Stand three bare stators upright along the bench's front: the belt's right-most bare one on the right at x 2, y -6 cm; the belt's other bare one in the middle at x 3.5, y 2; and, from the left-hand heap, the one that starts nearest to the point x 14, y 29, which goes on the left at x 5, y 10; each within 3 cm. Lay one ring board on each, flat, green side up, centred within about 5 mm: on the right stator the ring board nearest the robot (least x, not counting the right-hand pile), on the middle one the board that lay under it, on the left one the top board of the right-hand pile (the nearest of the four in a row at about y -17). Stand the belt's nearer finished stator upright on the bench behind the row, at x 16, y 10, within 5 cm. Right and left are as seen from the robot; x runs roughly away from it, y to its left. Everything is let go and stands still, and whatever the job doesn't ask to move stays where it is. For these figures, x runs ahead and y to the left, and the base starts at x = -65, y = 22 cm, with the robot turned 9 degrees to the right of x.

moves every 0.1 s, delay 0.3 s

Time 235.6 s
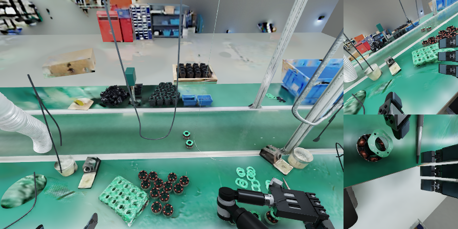C541 R625688308511598482438521575059e581641262 L398668293471535589595503530114e349607200 E500541

R501503502
R502505503
R501504501
R500503500
R499502500
R499502500
R497501499
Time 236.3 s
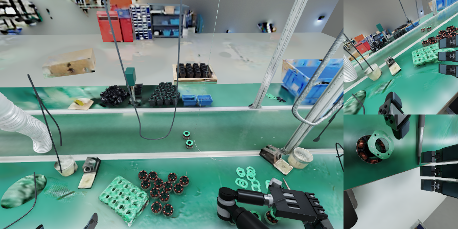C541 R625689309511598482438521575059e581641263 L398668293471535589595503530114e349607200 E500541

R496500498
R495500498
R495500498
R495500498
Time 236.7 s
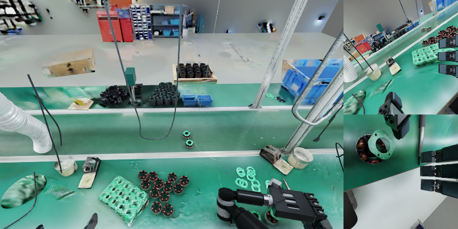C541 R625690309512598482438521575059e581641264 L398668293471535589595503530114e349607200 E500541

R495500498
R495500497
R495500497
R495500498
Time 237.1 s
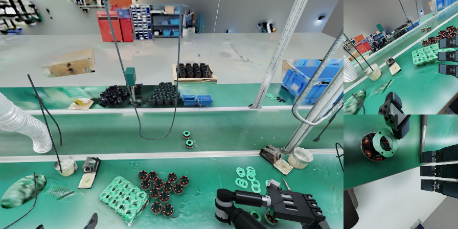C541 R623690308512598482438521575059e580640264 L398668293471535589595503530114e349607200 E500541

R495500498
R499497500
R503494501
R498494502
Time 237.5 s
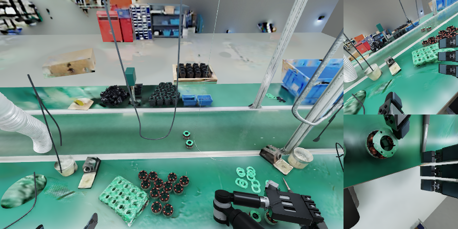C541 R621690307512598482438521575059e579640263 L398668293471535589595503530114e349607200 E500541

R491496502
R489497502
R490497502
R492497502
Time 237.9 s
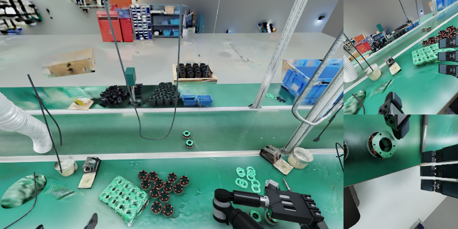C541 R620688307511598482438521575059e578640263 L398668293471535589595503530114e349607200 E500541

R492497502
R494498501
R495499501
R495499501
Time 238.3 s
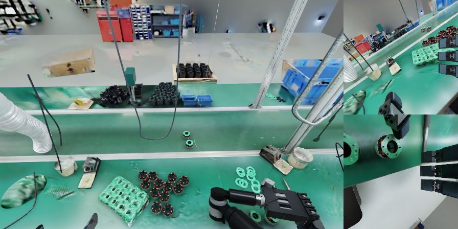C541 R616687308511598482438521575059e576639265 L398668293471535589595503530114e349607200 E500541

R495498501e492496501
R495498501e492496501
R495499501
R496499501
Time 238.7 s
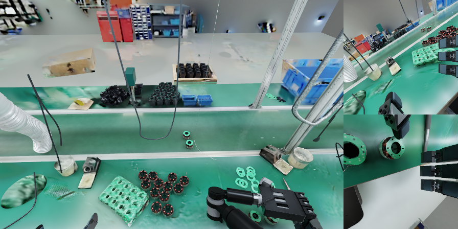C541 R614687309511598482438521576059e574638266 L398668293471535589595503530114e349607200 E500541

R497499500
R497499500
R497499501
R497499501
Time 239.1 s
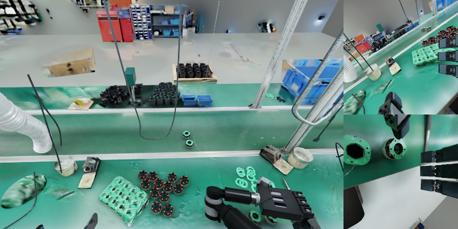C541 R612686309512598482438521575059e572637266 L398668293471535589595503530114e349607200 E500541

R497499500
R497499500
R497499501
R498499501
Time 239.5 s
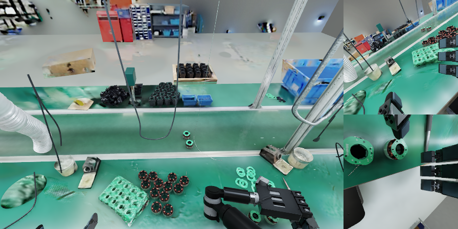C541 R611686309512598482438521575059e571636267 L398668293471535589595503530114e349607200 E500541

R498499500
R497499500
R497499501
R497499501
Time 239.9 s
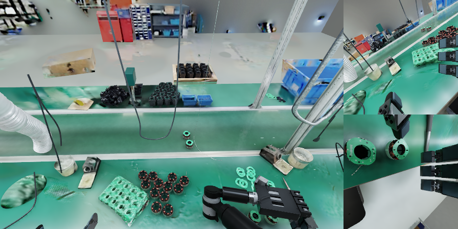C541 R610685310512598482438521575059e571636267 L398668292471535589595503530114e349607200 E500541

hold
hold
hold
hold
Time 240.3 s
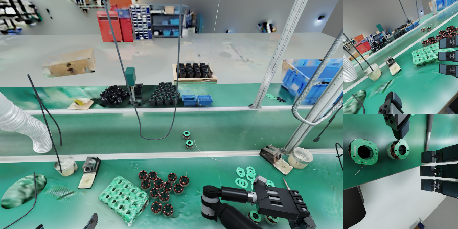C541 R609685310512598482438521575059e570635267 L398668293471535589595503530114e349607200 E500541

R500494500500500500515
R500488500500500500515
R500486500
R500486500
R500485500
R500487500
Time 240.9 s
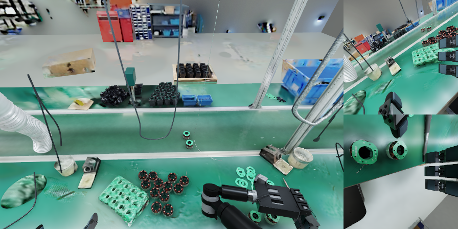C541 R608682310511598481438521575074e570636267 L398668293471535589595503530114e349607200 E500541

R500487500
R500486500
R501485500
R500486500
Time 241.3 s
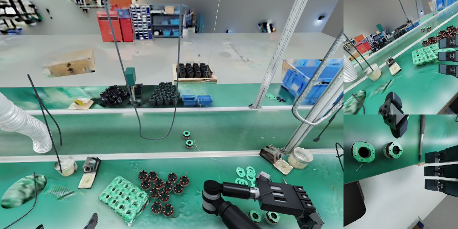C541 R608676310511598482438521575073e571636264 L398668293471535589595503530114e349607200 E500541

R500486501
R500487501
R500493500
R500498500
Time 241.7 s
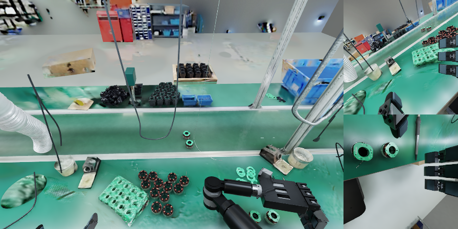C541 R608670310511598481438521575073e571637263 L398668293471535589595503530114e349607200 E500541

hold
hold
B500504505
B501507511
